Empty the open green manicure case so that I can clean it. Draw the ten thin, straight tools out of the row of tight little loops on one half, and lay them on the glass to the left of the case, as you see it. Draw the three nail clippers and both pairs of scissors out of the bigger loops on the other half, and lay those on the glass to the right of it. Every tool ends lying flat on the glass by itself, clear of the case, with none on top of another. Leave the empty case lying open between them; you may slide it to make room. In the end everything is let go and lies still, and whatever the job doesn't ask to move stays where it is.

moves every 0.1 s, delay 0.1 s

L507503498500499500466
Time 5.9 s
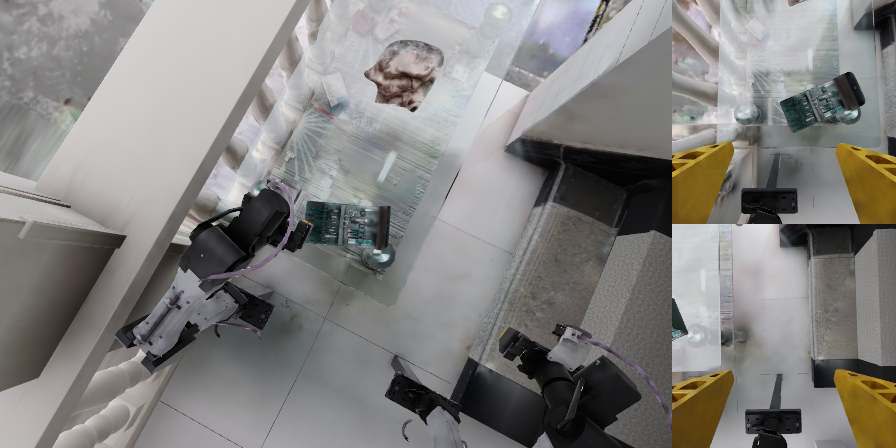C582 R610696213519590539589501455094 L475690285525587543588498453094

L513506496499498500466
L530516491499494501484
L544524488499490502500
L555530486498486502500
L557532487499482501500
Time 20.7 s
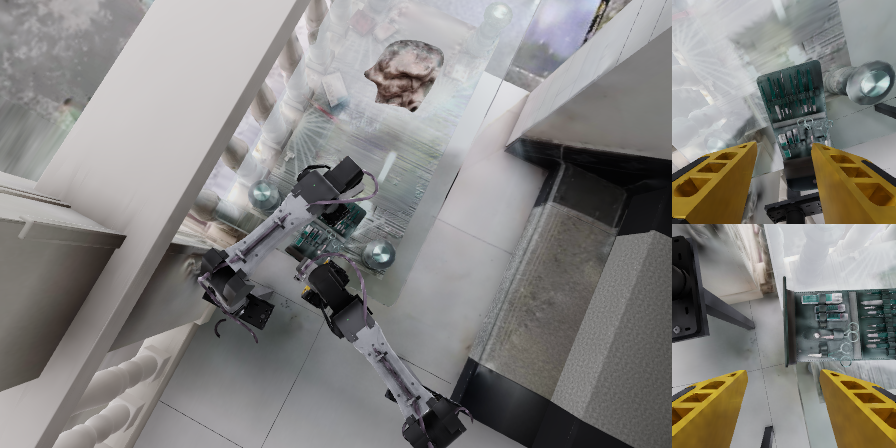C582 R490743246460587529560501580067 L501728295509599508562500422049

L502496498
L502496499
L502497499
L501497499
L501498499
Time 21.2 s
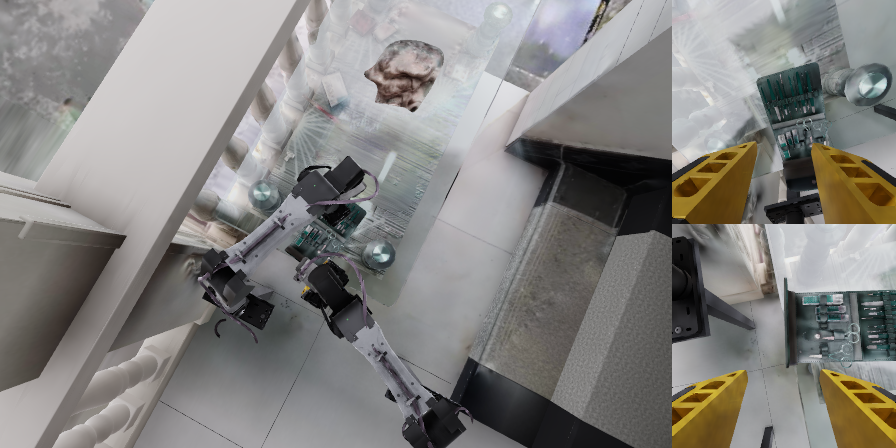C582 R490743246460587529560501580067 L502728295510599508562500422049

L501498499
R498505502502503502500 L500503504500498499460
R495511503504505504500 L500509509499496500460
R494522503505510506500 L497526522499490500483
R499536498503514506500 L497541535499485500500
R501540499504517506500 L492552539498482501500
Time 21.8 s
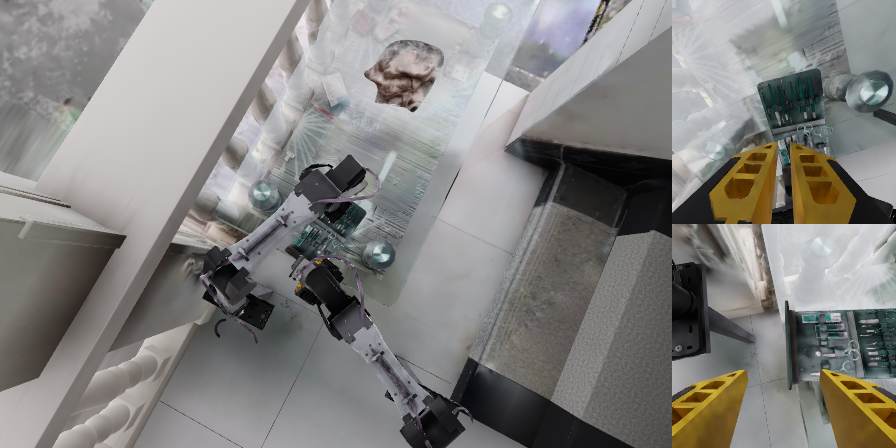C582 R484744249452579538561500579067 L504730299512599510565500424009

R502541500504519506500 L486560534496481503500
R506540499501517503500 L487559521496486503500
R510539498499514501500 L488555510496490503500
R513532498498511499500 L489545502497495503500
R513527498498508498500 L489538499497497503500
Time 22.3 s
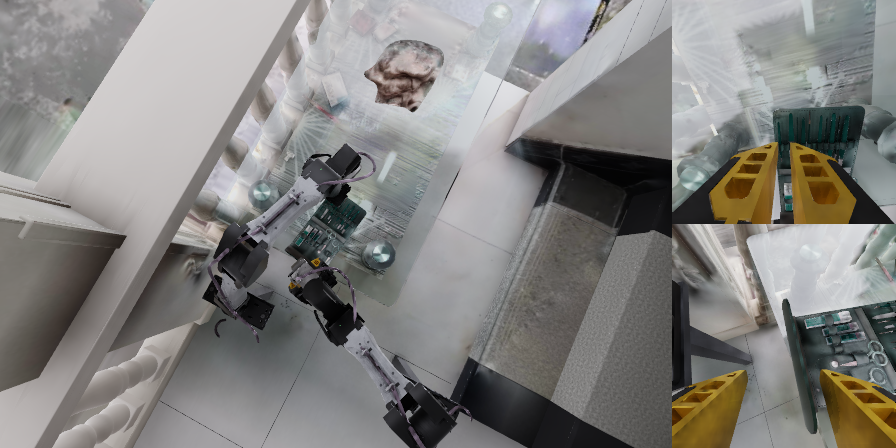C582 R479754251450570551572501569067 L503750311511599511577499437010

R512520497498506498500 L489529498497497503500
R511516496498505498500 L489525499498498503500
R511513496498504498500 L490519499498498503500
R511512496498504498500 L489515499498498503500
R511513496498504497500 L490513499498498503500
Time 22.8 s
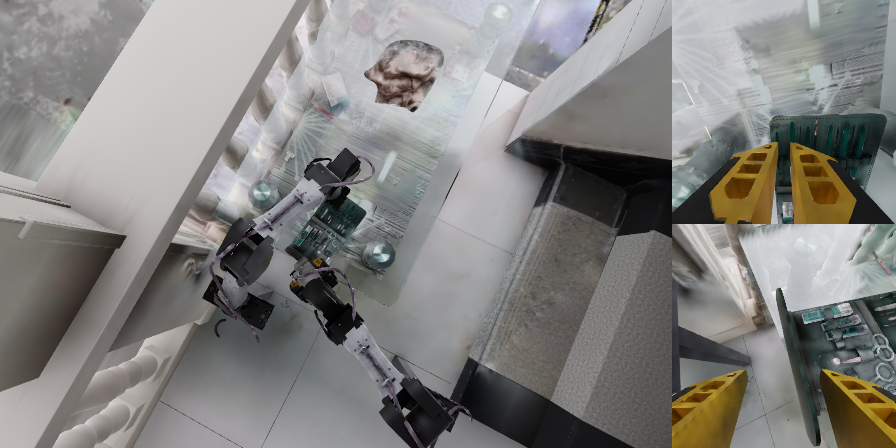C582 R480757251451570552574501567067 L503756311510599511578499437010

R511513496498504497500 L490513499498498502500
R511512496498504497500 L490513499498498502500
R511513495498504498500 L490513499498498503500
R510512495498503498500 L490512499498499502500
R510513495498503497500 L490511499498499502500
R510512496498503497500 L490511499498499502500
R510512496498503498500 L490511499498499502500
R510512496498503498500 L490511499498499502500
R510512496498503497500 L490511499498499502500
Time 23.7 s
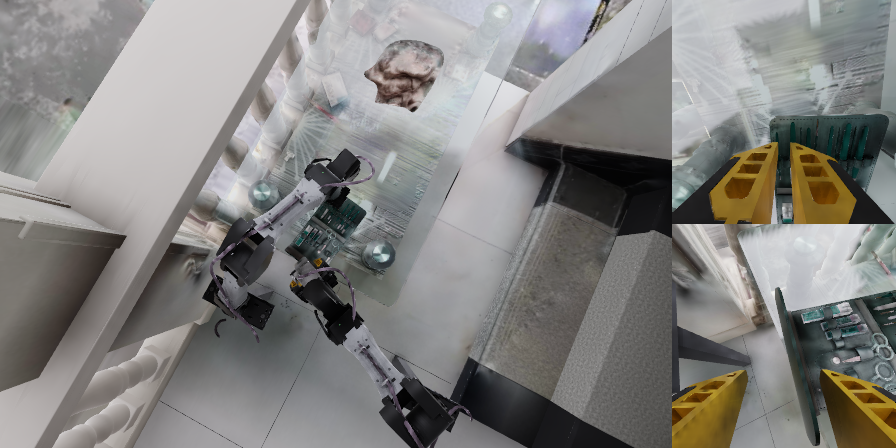C582 R480757251452570552574501567067 L502757311510599511578499438010

R510512496498503497500 L492508500
R510512496498503498500 L496505500
R510512496498503498500 L499504499
R510512496498503497500 L499503499
R510512496498503497500 L499503499
R510512496498503498500 L499503499
R510512496498503498500 L499503499
R510512496498503497500 L499503499
R510512495498503497500 L499503499
R510512496498503498500 L499502500
R510512496498503498500 L500502500
R510512496498503497500 L500502500
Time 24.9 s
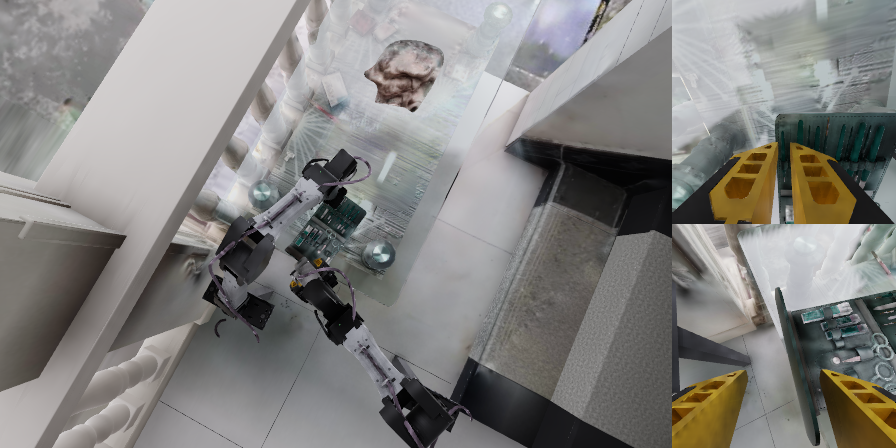C582 R480757251452570552574501567067 L500759310509599510579499439010

R510512495498503497500 L500502500
R510512496498503498500
R510512496498503498500
R510512496498503497500
R510512496498503497500
R510512496498503498500
R510512496498503498500
R514516495499504497500 L501503502500500501500
R518520494500506496500 L501506505501500502500
R518526494499505496500 L501511505
R516529494499505496500 L502510505
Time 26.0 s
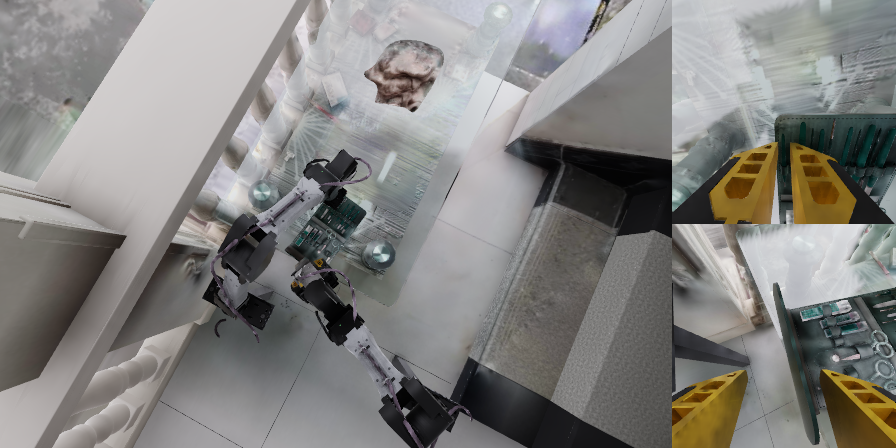C582 R481758251452570553575501566067 L500762310507599508579500439010

R513530495498504496500 L500510501500500501500
R514532494498504496500 L495512495498500503500
R514531492497504496500 L495511494497500503500
R516532490496503495500 L495511495497500503500
R518532488494503494500 L495511494497500503500
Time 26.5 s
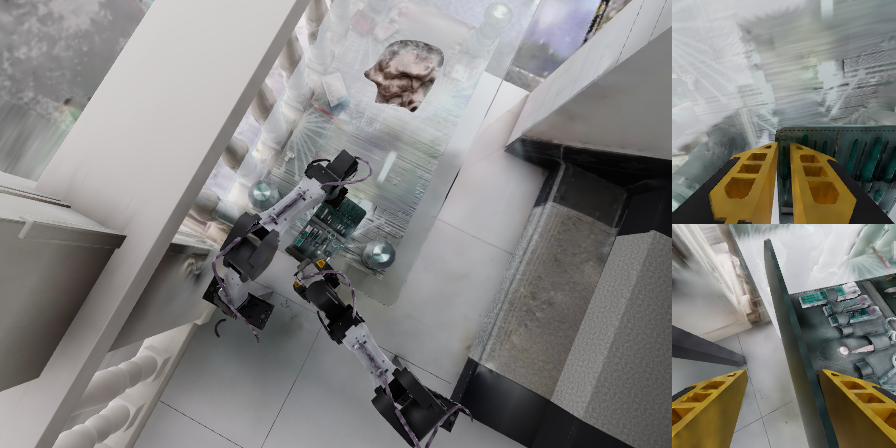C582 R482765251453570554576499565067 L501763312507599510579500439010

R520538485492503492500 L495511495497500503500
R520537485492503492500 L495511495497500503500
R520536485493503492500 L495511495497500503500
R523543481490503492500 L495511495497500503500
R525549476488503491500 L495511494497500503500
R530561468483503489500 L495511495498500503500
R535573460479503487500 L495511495498500503500
R539583453476503486500 L495511494497500503500
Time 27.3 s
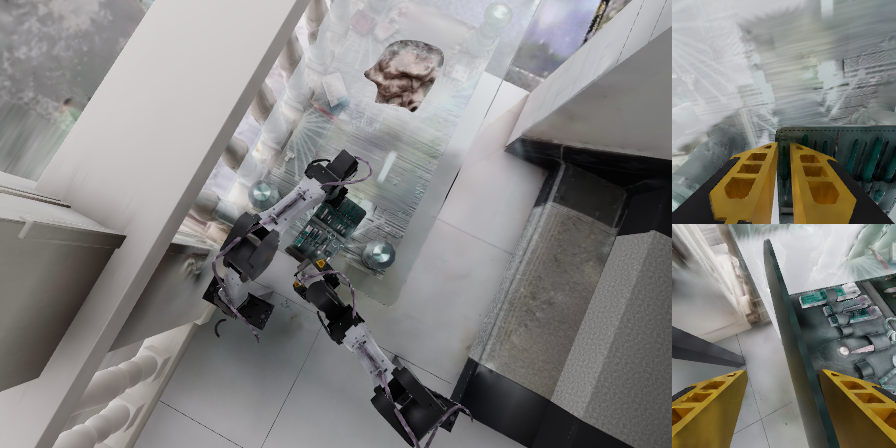C582 R482765251453569555576499565067 L501763312507599510579500439010

R543593445472503484500 L495511495497500503500
R545597442470503484500 L495511495497500503500
R547602438468503483500 L495511495498500503500
R546598439469503484500 L495511495498500503500
R546596439470503484500 L495511494497500503500
R546596439470503484500 L495511494497500503500
R546597439469503484500 L495511495497500503500
R546596439470503484500 L495511495498500503500
R546596439470503484500 L495511495498500503500
R546596439470503484500 L495511495497500503500
R546596439470503484500 L495511495497500503500
R546596439470503484500 L496511495497500503500
R546596439470503484500 L496511495497500502500
R546597439470503484500 L496511495497500502490
R546597439470502484500 L496511495497500503490
R546597439469502484500 L495510495497500503500
R546596439469502484500 L495510495497500503500
R546596439470502484500 L495510496497500503500
R546596439470502484500 L498505500499500501499
R546597439469502484500 L500499505501500500499
R546596439470502484500 L504494511502499498499
R546596439470502484500 L509489518504499497499
R546597439469502484500 L517488529506499495499
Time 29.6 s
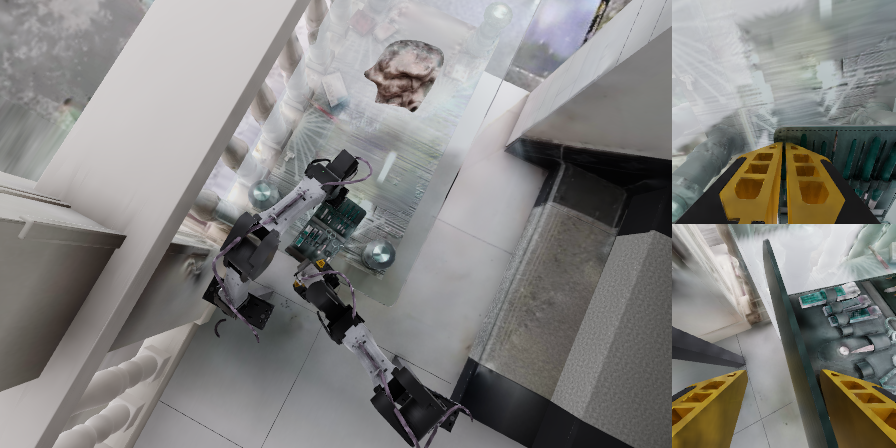C582 R482765251453569555576499565067 L501763312508599509579500439002

R546597439469502484500 L524487537508499494499
R546597439470502484500 L522482534508500494499
R546596439470502484500 L517478528507500495499
R546596439469502484500 L510460519506500496499
R546597439469502484500 L505446512504500497499
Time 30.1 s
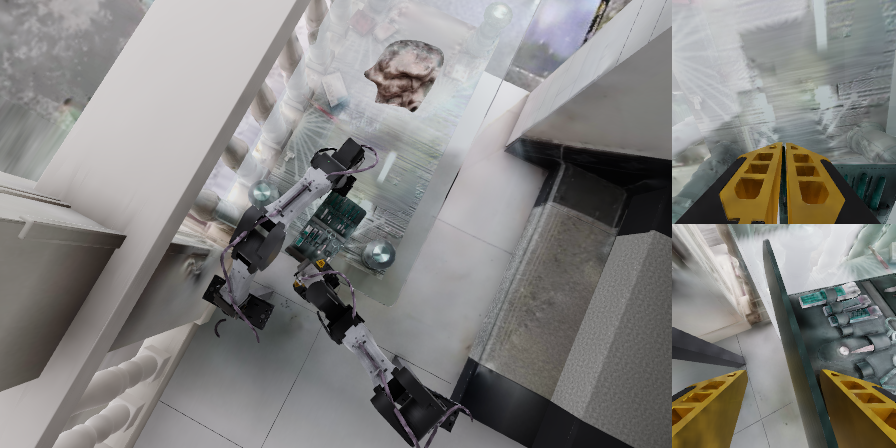C582 R482765251453569555576499565067 L507761321512598514580499440002

R546596439470502484500 L493448512504498497499
R546596439470502484500 L482454515505497497499
R546597439469502484500 L458464517503494498499
R546596439469502484500 L441464520503492497499
R546596439470502484500 L431467519503491498499
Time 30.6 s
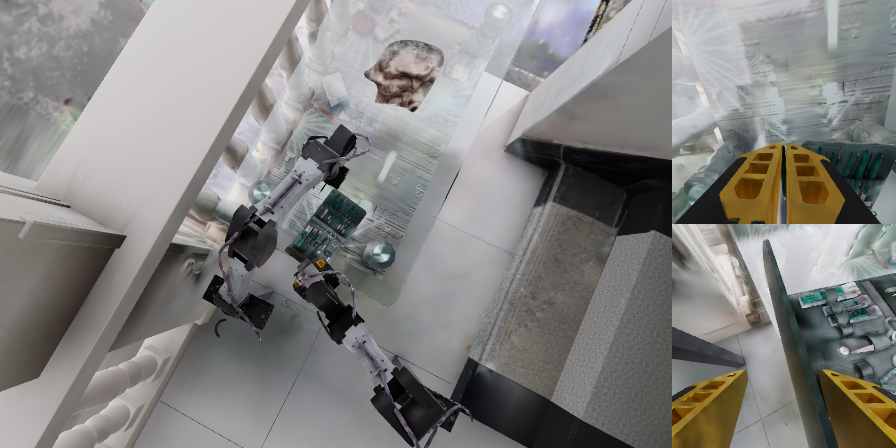C582 R482765251453569555576499565067 L498753325508599512583500444002

R546596439470502484500 L428473515502492498499
R546597439469502484500 L445485509501495499499
R546596439469502484500 L461493506501497498499
R546596439470502484500 L482506503503500497499
R546596439470502484500 L496516501504502497499
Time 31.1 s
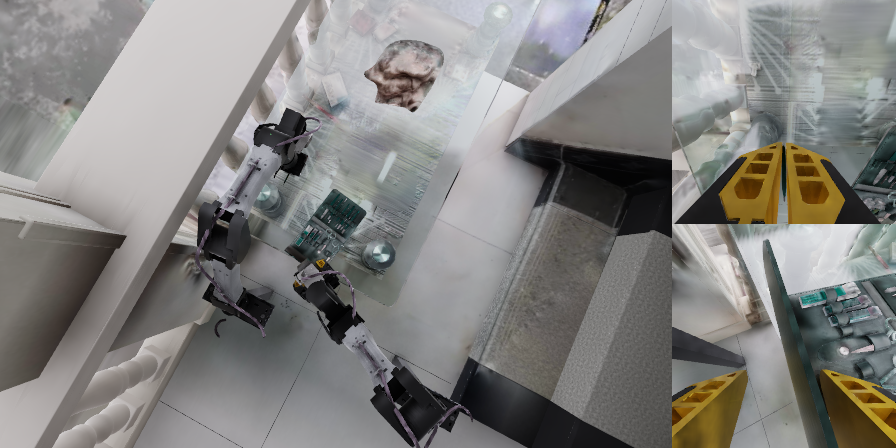C582 R482765251453569555576499565067 L470754332504599511590501457002

R546596439469502484500 L503514497503502497499
R546597439469502484500 L504509498502502497499
R546596439470502484500 L505508499502501497499
R546596439469502484500 L505510499501501497499
R546597439469502484500 L504511496
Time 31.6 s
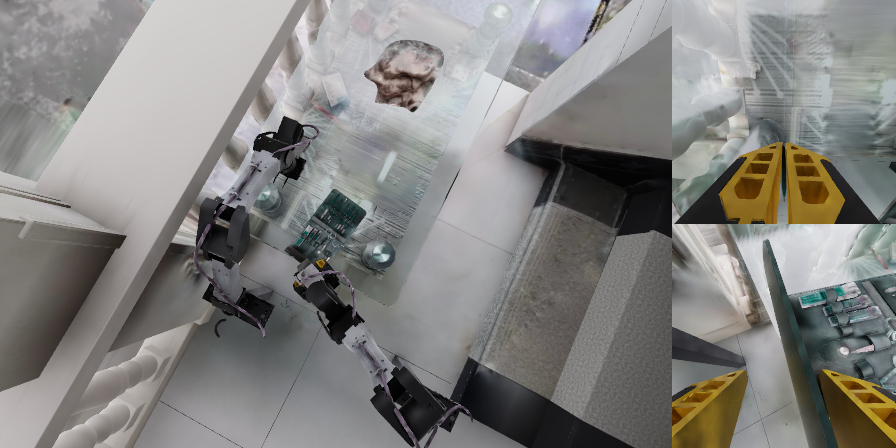C582 R482765251453569555576499565067 L469763332505599513590501456002

R546596439470502484500 L503512494498501499499
R546596439470502484500 L504508494
R547597439469502484500 L503508494
R547597439469502484500 L503508494
R546596439469502484500 L502508495
R546596439469502484500 L502508495
R546596439470502484500 L503508495
R546596439470502484500 L503508494
R547597439469502484500 L503508495
R547596439469502484500 L502508495498501499514
R546596439469502484500 L502508495498501499507
R546596439469502484500 L503508494
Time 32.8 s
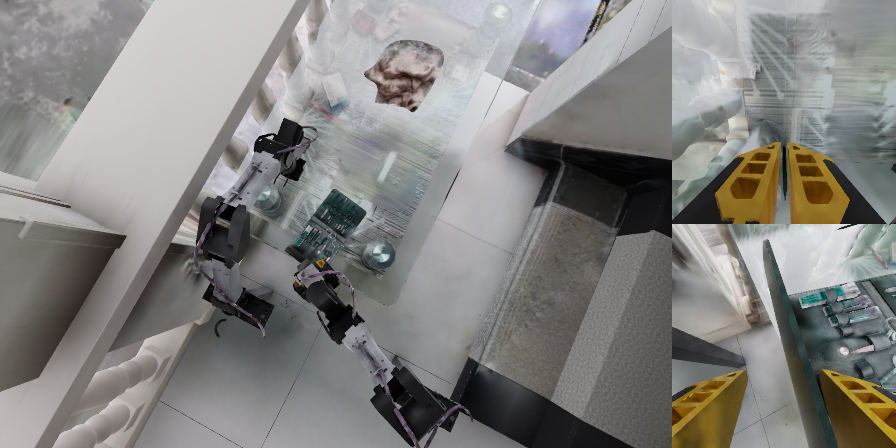C582 R482765251453569555576499565067 L469764332505599514590502456005

R546596439469502484500 L504508493497501499500
R546596439469502484500 L503508493
R546596439469502484500 L503508493
R546596439469502484500 L503508493
R546596439469502484500 L503499494
R546596439469502484500 L502490495
R547596439469502484500 L503467497499501499500
R546596439469502484500 L504445503
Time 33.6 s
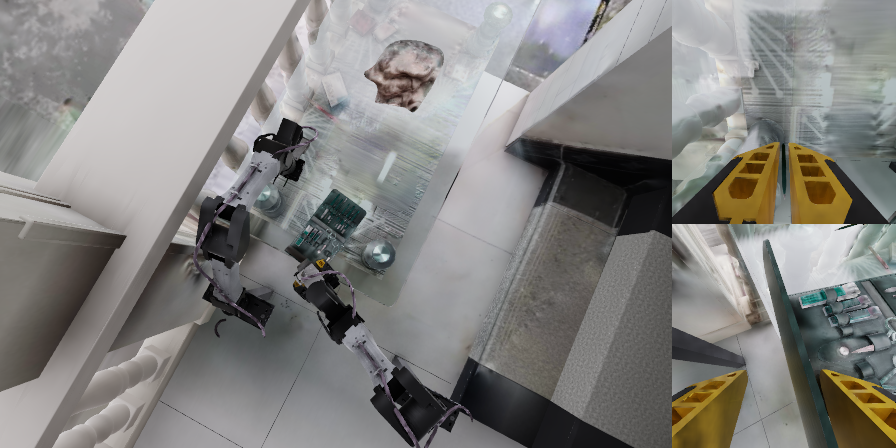C582 R482765251453569555576499565067 L468764330505599510590500456007

R546596439469502484500 L515438509506502496508
R546596439469502484500 L523439509509503495508
R546596439469502484500 L541454493508506496500
R546596439469502484500 L560463482507508496500
R546596439469502484500 L575468473506509496500
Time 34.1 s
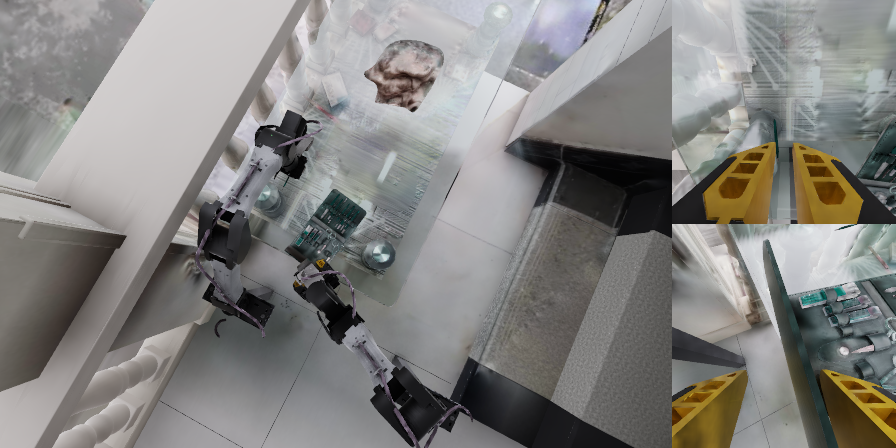C582 R482765251453569555576499565067 L471753329504600507589500454014

R546596439469502484500 L578470470506508496500
R546596439469502484500 L570476474505506496500
R546596439469502484500 L561484476504504497500
R547596439469502484500 L541503485502501498500
R547596439469502484500 L526517491
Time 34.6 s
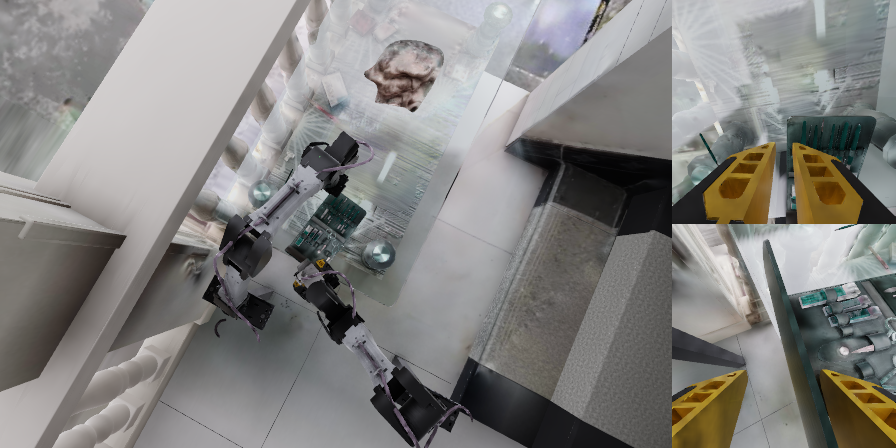C582 R482765251453569555576499565067 L501748317508599510579499439014

R546596438469502484500 L513521497
R546596438469502484500 L504523497
R547597439469502484500 L502519495
R547596439469502484500 L503513495
R546596438469502484500 L504505496
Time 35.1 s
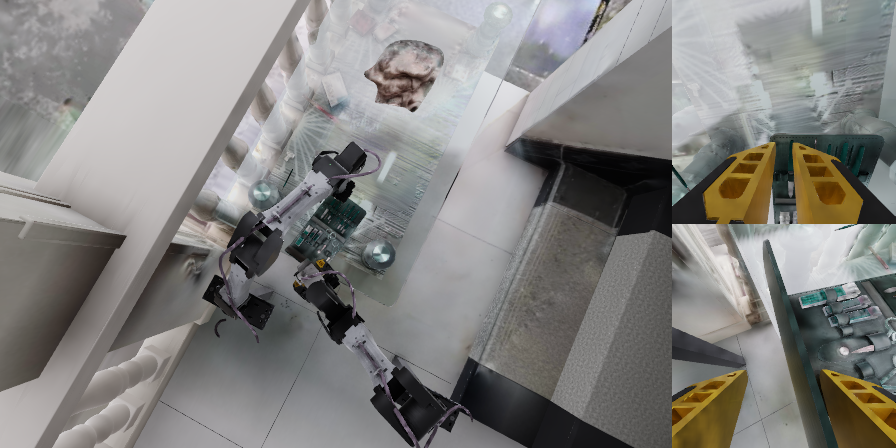C582 R482765251453569555576499565067 L506758315508599510580499440014

R546596439469502484500 L504500497
R547596439469502484500 L504497497
R547597438469502484500 L505497497
R546596438469502484500 L504497497
R547597438469502484500 L504497497
R547596438469502484500 L505497497
R547596438469502484500 L505497497
R547596439469502484500 L505497497
R547597439469502484500 L505497497
R547596438469502484500 L505497497
R546597438469502484500 L504497497
R547596438469502484500 L505497497
R547596438469502484500 L505497497
R547596439469502484500 L505497497
R547597438469502484500 L505497497
R547596438469502484500 L505497497
R547596438469502484500 L504497498
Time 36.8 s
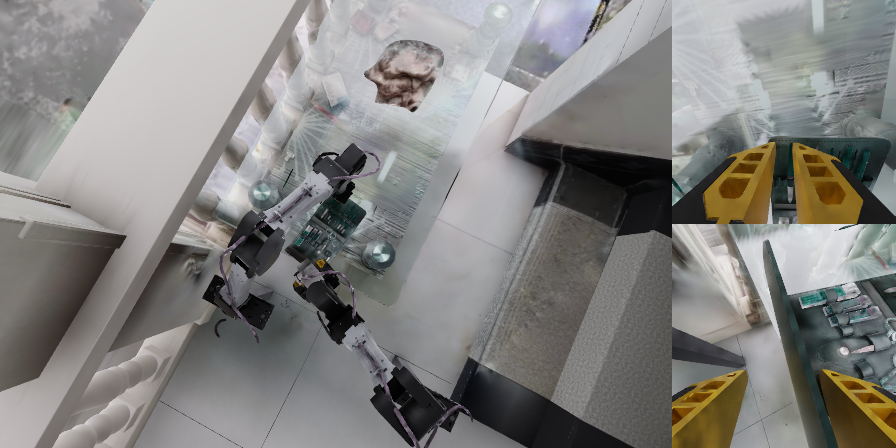C582 R482765251453569555576499565067 L506760314508599510580499440014

R547596438469502484500 L502497499
R547596438469502484500 L501497500
R547597438469502484500 L500497500
R547597438469502484500 L500497500
R547596438469502484500 L500497500
R547596438469502484500 L501497500
R547596439469502484500 L501496500
R547596438469502484500 L502500499500501499500
R547596438469502484500 L503504499500501498500
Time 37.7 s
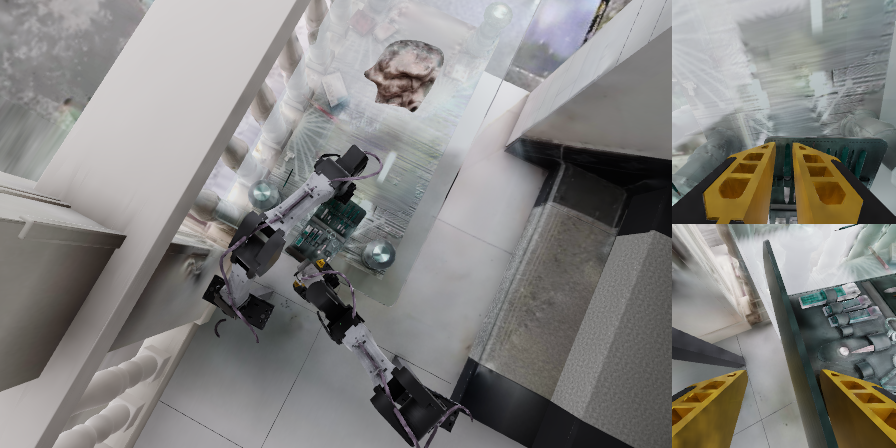C582 R482765251453569555576499565067 L507760314508599510580499440014

R547596438469502484500 L502509497
R547597438469502484500 L501512496498501500500
R547597438469502484500 L499512494496501501500
R547597438469502483500 L498513494496501501500
R547597438469502484500 L499510494497501501500
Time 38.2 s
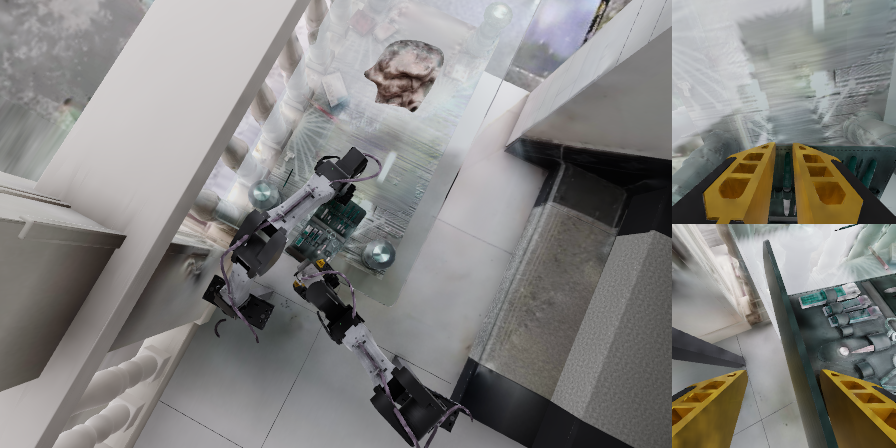C582 R482765251453569555576499565067 L507763314508599510580499440014

R547596438469502484500 L499509494497501501500
R547597438469502483500 L499509494497501501500
R547596438469502484500 L499509494497501501500
R547596439469502484500 L499509494497501501500
R547596438469502484500 L499509494497501501500
R547596438469502484500 L499508495497501501500
R547597438469502484500 L499508495497501501500
R547597438469502484500 L495508492496501502500
R547596438469502484500 L491508488496501502500
R547597438469502484500 L488508486496500503500
R547596438469502484500 L484508483495500505500
R547596438469502483500 L486508484495500505500
R547597438469502483500 L487508485495500505500
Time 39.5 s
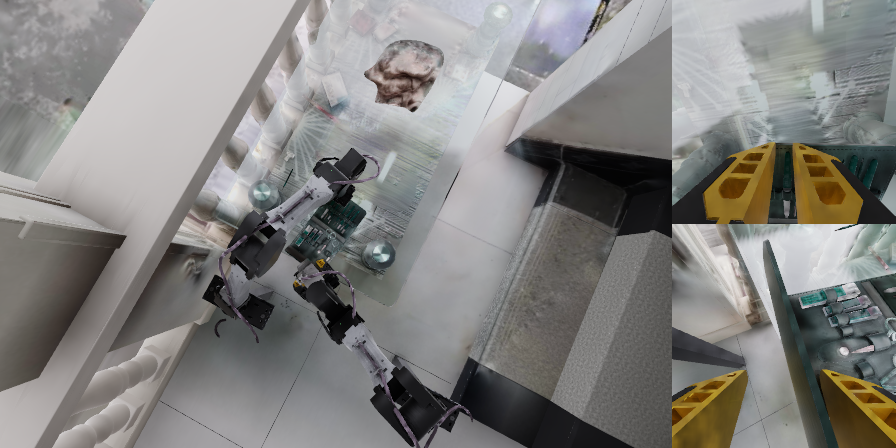C582 R482765251453569555576499565067 L506763313509599511580499440014

R547596439469502484500 L488508486495500504500
R547596438469502484500 L489507487495500504500
R547597438469502484500 L489507487494500504500
R547597438469502484500 L489508487494500504500
R547597438469502483500 L489507487495500504500
R547596438469502483500 L489507487495500504500
R547596438469502484500 L492510491496500504500
R547596439469502484500 L496512494497500503500
R547597438469502484500 L496512494497500503485
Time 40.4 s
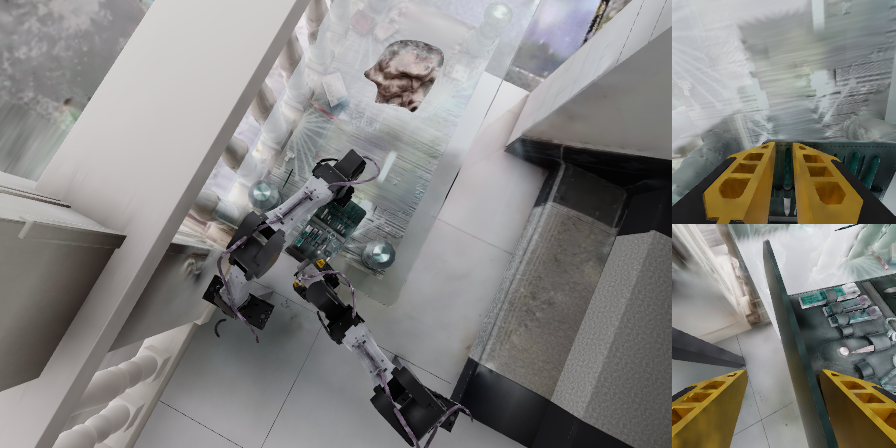C582 R482765251453569555576499565067 L506763313509599511580500440014

R547596438469502484500 L495512494497500503485
R547597438469502483500 L494513493496500503500
R547596438469502484500 L494512493496500503500
R547596439469502484500 L494512493496500503500
R547597438469502483500 L496507498498500502497
R547596438469502484500 L498502502499499501497
R547596438469502484500 L500495509501499499497
R547596438469502484500 L503489516503498497497
R547596438469502484500 L511488525504498496497
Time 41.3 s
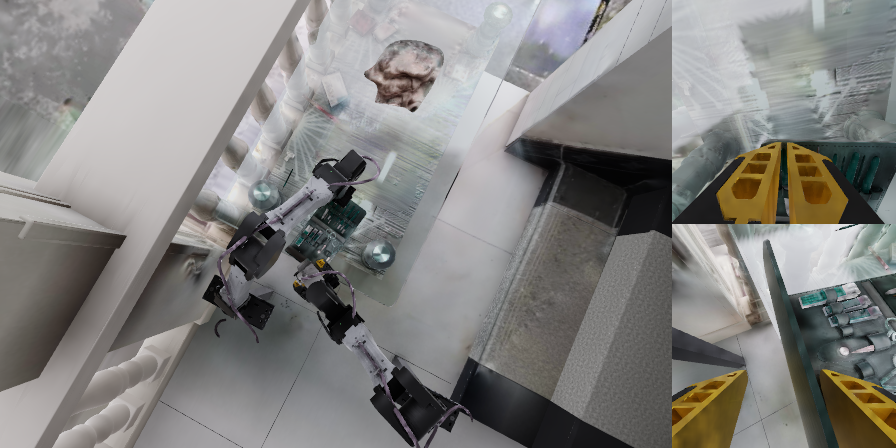C582 R482765251453569555576499565067 L506763313508599511580500440004

R547597438469502484500 L520488534506499495497
R547597438469502483500 L523487538507499495497
R547596438469502483500 L524486540507499494497
R547596438469502484500 L516477531505499495497
R547596438469502484500 L509468523504499496497
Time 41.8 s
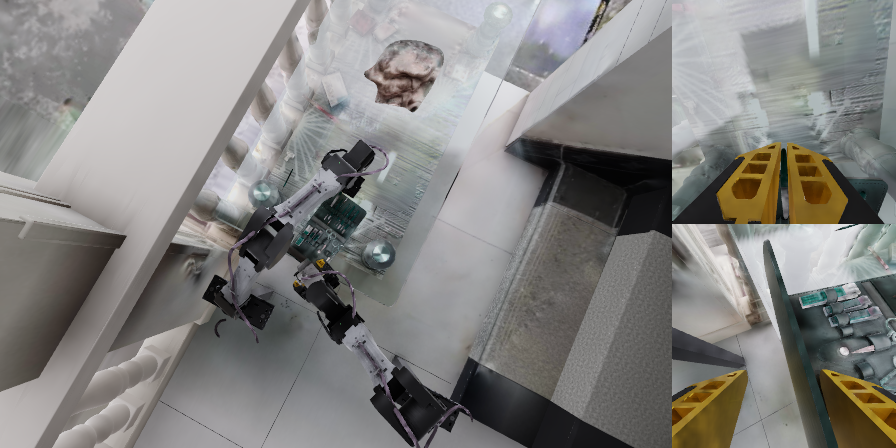C582 R482765251453569555576499565067 L513763321511598515580500440004

R547596438469502484500 L500454517504499497497
R547596438469502484500 L495447514504499497497
R547596438469502484500 L478455514503497497497
R547596438469502484500 L463463516503495497497
R547597438469502484500 L440469515502493498497
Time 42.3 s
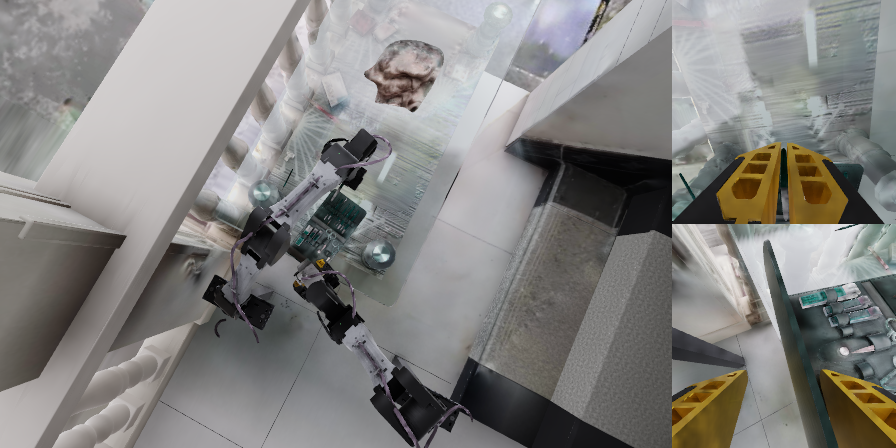C582 R482765251453569555576499565067 L512754325511598515582500442004

R547597438469502483500 L426470512501492499497
R547597438469502483500 L425472512501493498497
R547596438469502484500 L429475512502494498497
R547596438469502484500 L447486509502497497497
R547596438469502484500 L463496506503499497497
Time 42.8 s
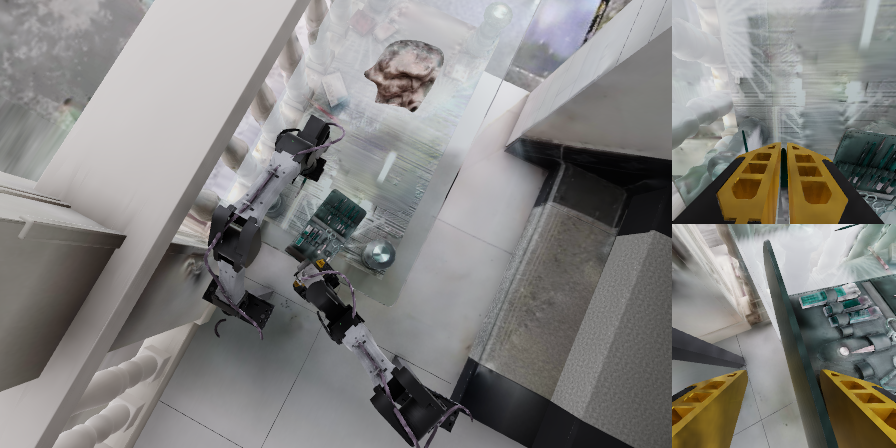C582 R482765251453569555576499565067 L484751328505599512589501454004

R547596438469502484500 L482509503503501497497
R547596438469502484500 L492517501502502497497
R547596438469502483500 L498513501502502497497
R547596438469502484500 L499510501502502497497
R546596438469502484500 L499510501501502498497
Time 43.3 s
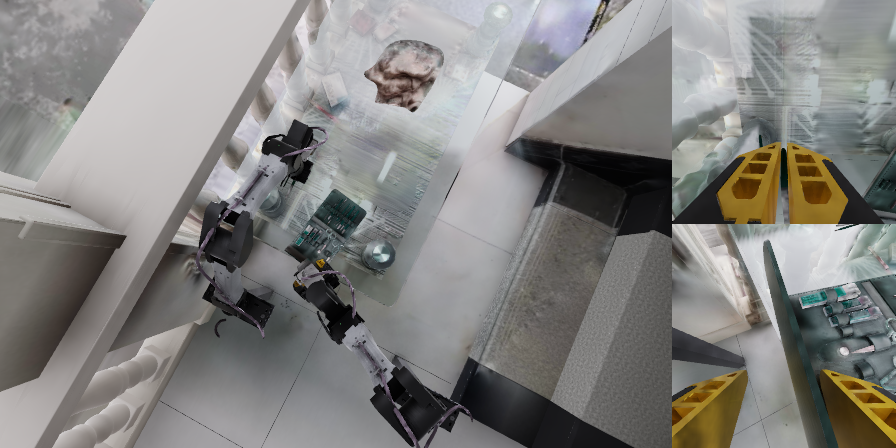C582 R482765251453569555576499565067 L474760329506599514590501456004

R547596438469502484500 L499511500
R547596438469502484500 L499512500
R547596438469502484500 L497513498498501499497
R547596438469502483500 L497509498
R547597438469502483500 L497509498
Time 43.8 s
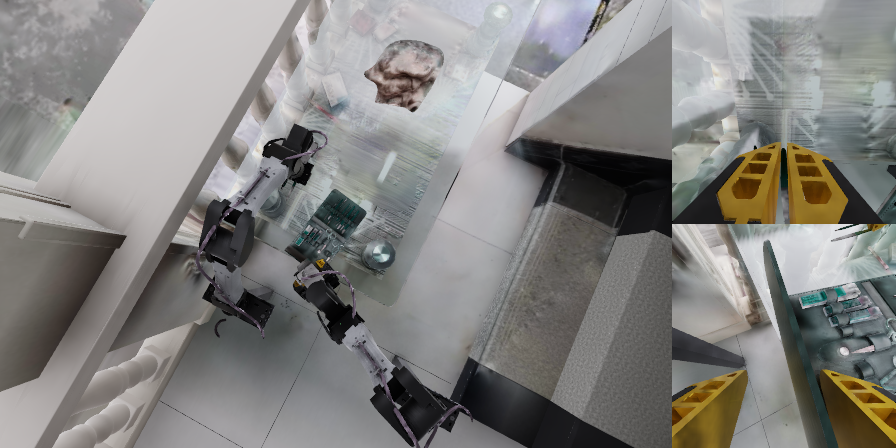C582 R482765251453569555576499565067 L475764329506599515590501456004

R547596438469502484500 L497509497
R547596439469502484500 L498509497
R547596438469502483500 L498509497
R547597438469502483500 L497509497
R547596438469502484500 L497509497
R547596438469502484500 L497509497
R547596438469502484500 L497509497497501500514
R547596438469502483500 L498509497498501499506
R547596438469502483500 L498509497
R547596438469502484500 L498509496497501499500
R547596438469502484500 L497509497497501500500
R547596438469502484500 L497509497
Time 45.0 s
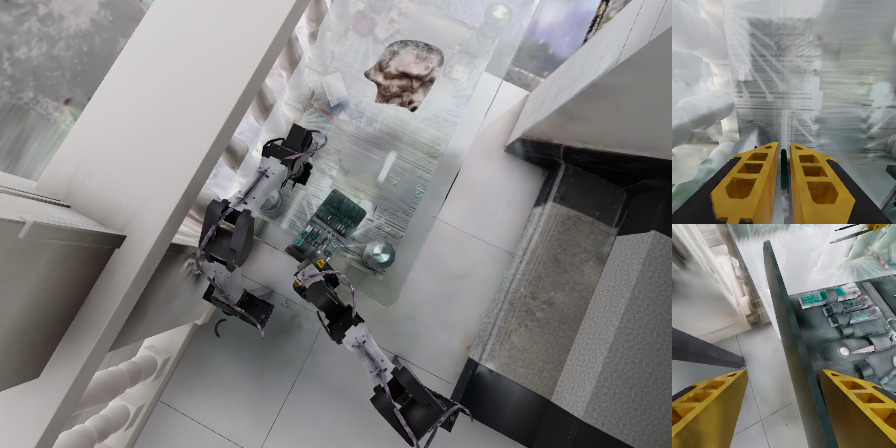C582 R482765251453569555576499565067 L474764329507599515590500456009

R547596438469502483500 L496509497
R547596438469502483500 L497500498
R547596438469502484500 L497490498
R547596438469502484500 L499468499499501500500
R547597438469502483500 L501445504
R547597438469502483500 L514438508506502496500
R547596438469502484500 L524439508509503495500
R547596438469502484500 L542453492508506495500
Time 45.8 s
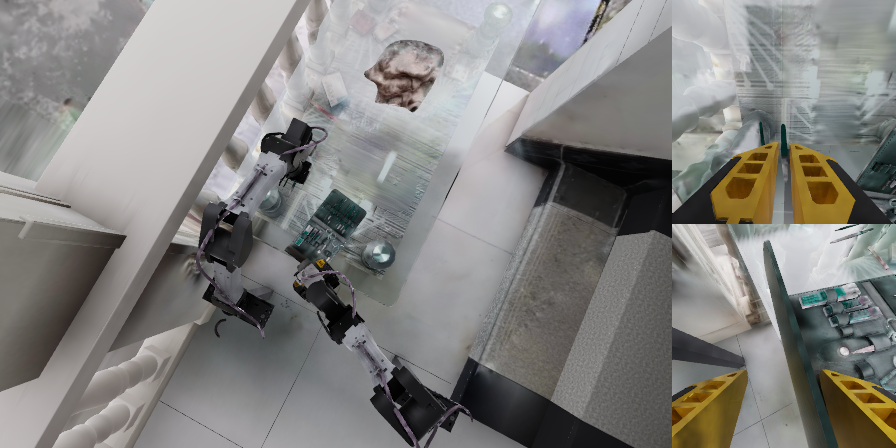C582 R482765251453569555576499565067 L474756326504600508589500455009

R547596438469502483500 L558463481508508495500
R547596438469502483500 L569470472507508495500
R547596438469502484500 L572471469507508495500
R547596438469502484500 L565473474507506495500
R547596438469502483500 L557479477506504496500
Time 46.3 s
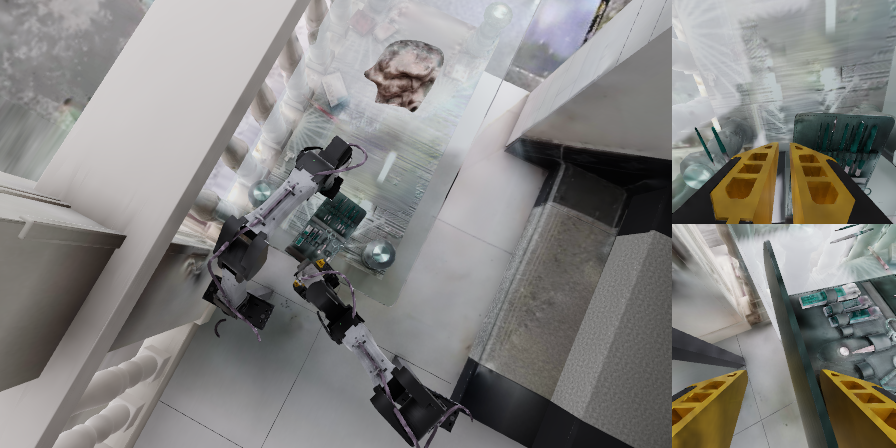C582 R482765251453569555576499565067 L500750314509599511581500442009

R547596438469502483500 L538498487504501497500
R547596438469502484500 L523515495502499498500
R547596439469502484500 L509523502
R547597438469502483500 L499526502
R547597438469502483500 L497521501
